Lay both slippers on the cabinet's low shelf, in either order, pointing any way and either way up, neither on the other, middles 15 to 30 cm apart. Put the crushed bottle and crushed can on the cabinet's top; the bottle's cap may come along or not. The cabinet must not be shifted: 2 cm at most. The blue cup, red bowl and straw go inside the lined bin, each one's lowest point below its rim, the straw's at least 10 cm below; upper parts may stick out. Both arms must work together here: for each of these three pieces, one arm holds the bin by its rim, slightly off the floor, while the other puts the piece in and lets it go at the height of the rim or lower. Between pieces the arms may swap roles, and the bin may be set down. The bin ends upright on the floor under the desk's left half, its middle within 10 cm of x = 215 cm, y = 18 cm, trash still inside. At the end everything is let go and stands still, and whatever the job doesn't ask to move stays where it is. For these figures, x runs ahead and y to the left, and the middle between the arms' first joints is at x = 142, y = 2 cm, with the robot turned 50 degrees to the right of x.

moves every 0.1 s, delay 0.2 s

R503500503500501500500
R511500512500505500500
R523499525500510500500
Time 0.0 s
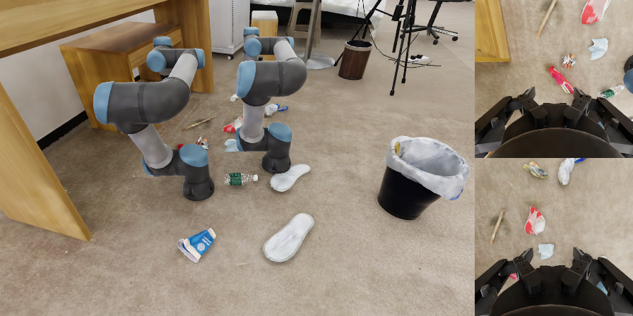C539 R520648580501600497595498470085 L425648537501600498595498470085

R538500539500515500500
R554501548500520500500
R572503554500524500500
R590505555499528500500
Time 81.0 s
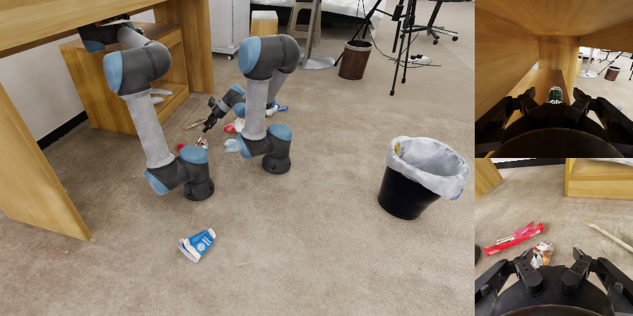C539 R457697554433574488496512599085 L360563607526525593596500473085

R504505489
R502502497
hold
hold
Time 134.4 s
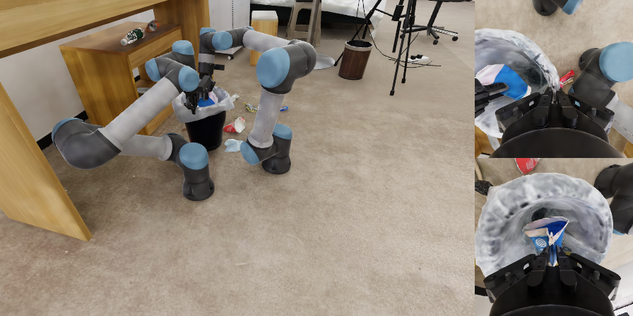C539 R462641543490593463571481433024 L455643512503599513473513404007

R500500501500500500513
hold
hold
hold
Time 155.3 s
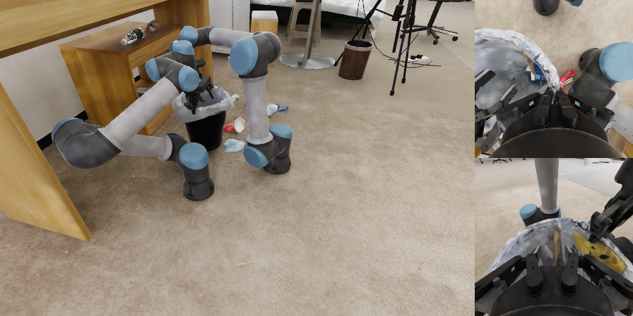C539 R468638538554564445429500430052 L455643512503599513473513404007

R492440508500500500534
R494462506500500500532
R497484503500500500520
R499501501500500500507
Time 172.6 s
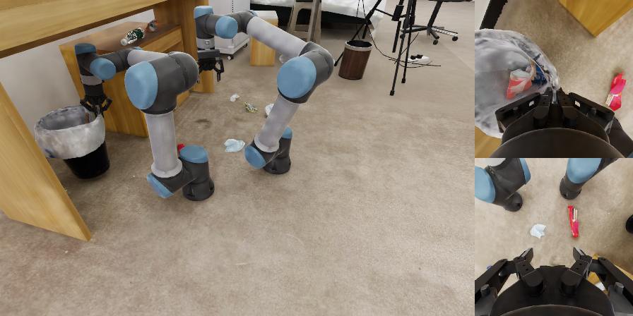C539 R469620540500600500403500475085 L346647507488599495590513541007

L500520500
L500526500
L501518500
L501507500
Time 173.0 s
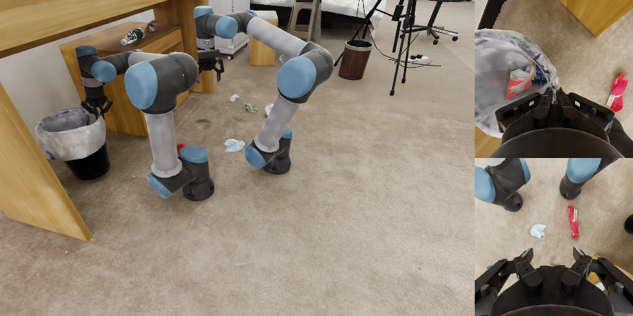C539 R469620540500600500403500475085 L346652507488599495590513541007

hold
hold
hold
L500501500499500500536
L500500500499500500536
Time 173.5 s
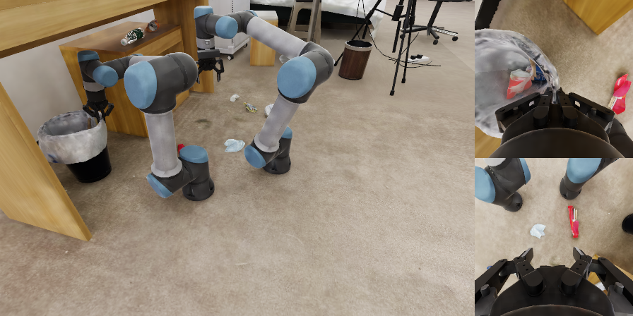C539 R469620540500600500403500475085 L346654507488599495590513541007

L500500500500500500535
L500500500500500499523
L500500500500500499510
hold
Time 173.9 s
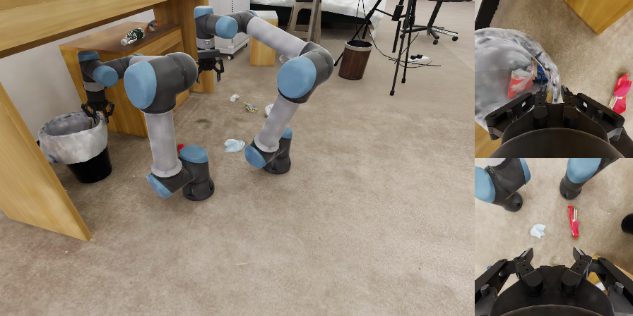C539 R469620540500600500403500475085 L346654507488599495590514541043

hold
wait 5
L502482501
L505463502
L506448504500500501540
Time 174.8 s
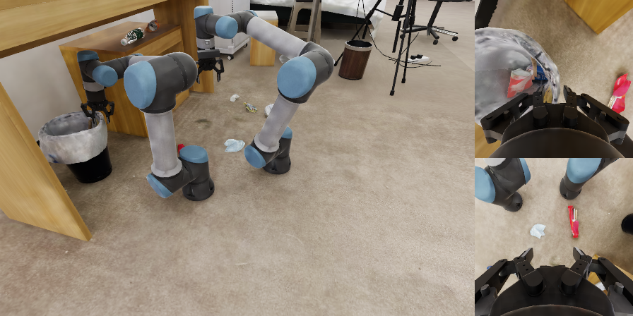C539 R469620540500600500403500475085 L346653507488599494590513541042

L507448504500500501540
L504466503500500501540
L503485501501500500528
L501499501501500500515
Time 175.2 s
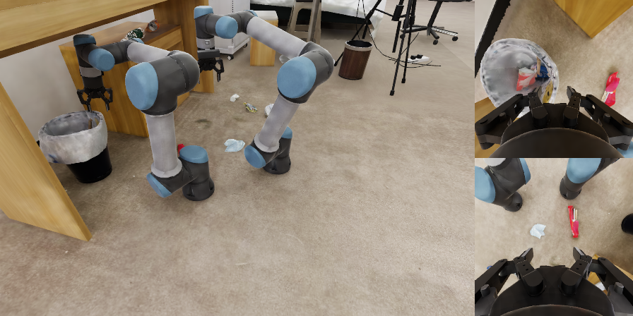C539 R469620540500600500403500475085 L348635508488599494590513541070

hold
hold
hold
hold
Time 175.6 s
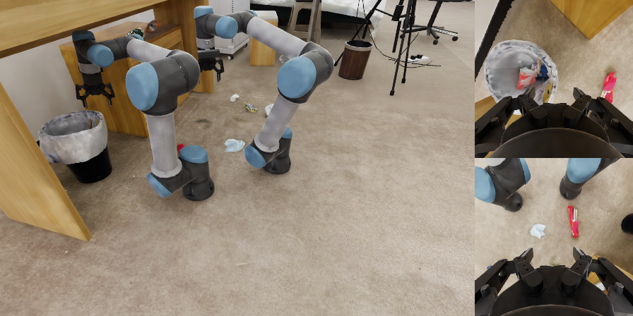C539 R469620540500600500403500475085 L348635508488599495590513542085

hold
hold
hold
hold
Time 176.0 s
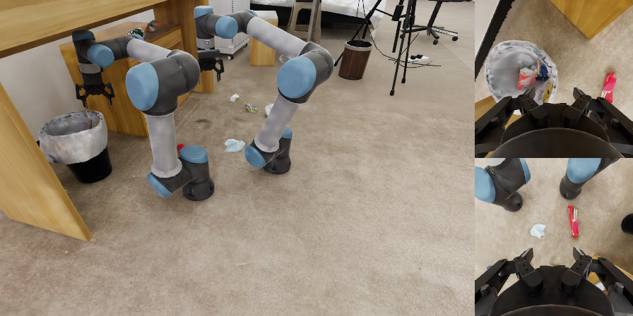C539 R469620540500600500403500475085 L348635508488599495590513542085

hold
hold
hold
hold
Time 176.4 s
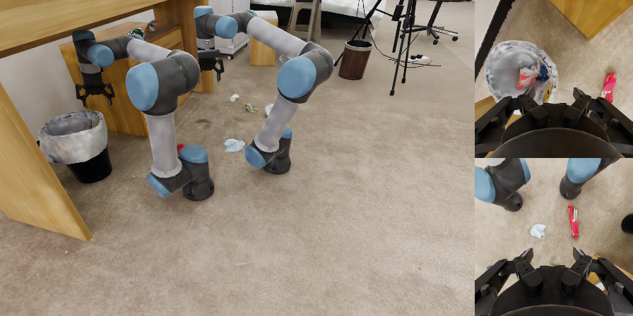C539 R469620540500600500403500475085 L348635508488599495590513542085

hold
hold
hold
hold
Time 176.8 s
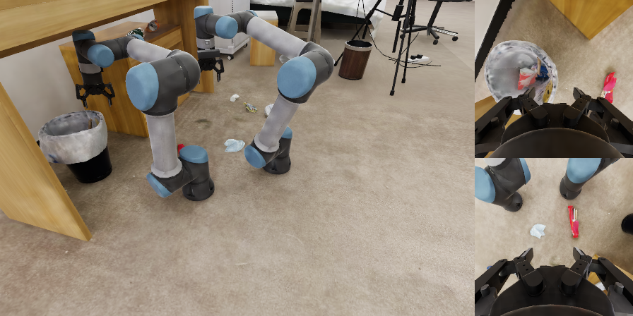C539 R469620540500600500403500475085 L348635508488599495590513542085

done
